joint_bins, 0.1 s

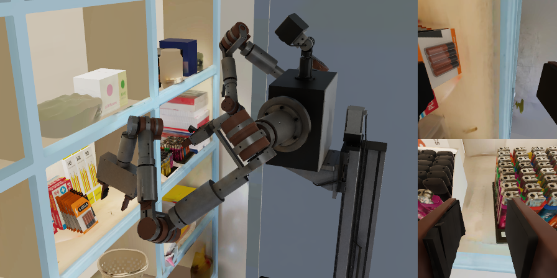R joints -143 -97 150 -118 64 80 139, 477 -156 110, 81 6 -58, 8 -100 0, 29. L joints 43 66 -70 -114 -39 130 45, 459 439 120, 31 -2 -95, -95 3 -31, 72. Camera -332 1594 830, 35 -87 -34, -93 -37 0

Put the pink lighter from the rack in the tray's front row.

128 129 123 126 123 125 129 101 128 128 128 128 128 128 128 254
